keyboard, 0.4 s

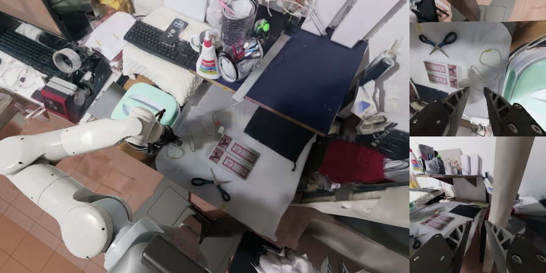R 390 704 -174, 20 25 95, 98 0 -20, 29. L -121 793 237, 27 96 13, -86 18 48, 28. Camera 966, 0 95 30, 100 0 0

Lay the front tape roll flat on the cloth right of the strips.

R> x1 L> a63 r12 w6 k1 q10
